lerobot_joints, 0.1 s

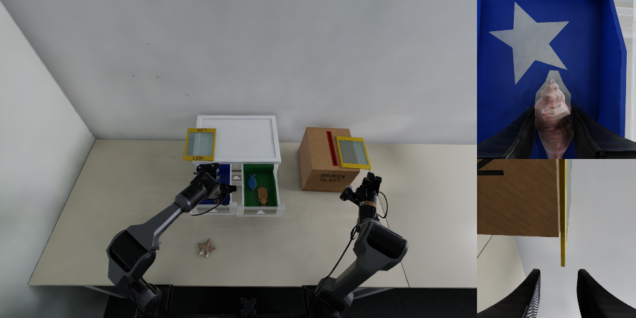R joints -35 105 -39 -18 -56 -80, 413 -515 192, 93 -34 -11, 10 -6 99, 28. L joints -38 96 -80 11 59 -46, 335 85 201, 36 -7 -93, 8 -99 10, 28. Camera -100 12 1055, 57 -1 -82, 1 -100 2
{"right_j1.pos": -34.9, "right_j2.pos": 104.6, "right_j3.pos": -38.9, "right_j4.pos": -18.0, "right_j5.pos": -56.1, "right_j6.pos": -80.1, "right_grip.pos": 28, "left_j1.pos": -37.8, "left_j2.pos": 96.4, "left_j3.pos": -80.2, "left_j4.pos": 10.8, "left_j5.pos": 59.4, "left_j6.pos": -46.3, "left_grip.pos": 28}

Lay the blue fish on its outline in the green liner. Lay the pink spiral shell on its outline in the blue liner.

{"right_j1.pos": -35.4, "right_j2.pos": 106.5, "right_j3.pos": -40.5, "right_j4.pos": -18.4, "right_j5.pos": -58.8, "right_j6.pos": -82.3, "right_grip.pos": 27, "left_j1.pos": -38.4, "left_j2.pos": 97.1, "left_j3.pos": -79.3, "left_j4.pos": 11.8, "left_j5.pos": 58.4, "left_j6.pos": -46.8, "left_grip.pos": 39}
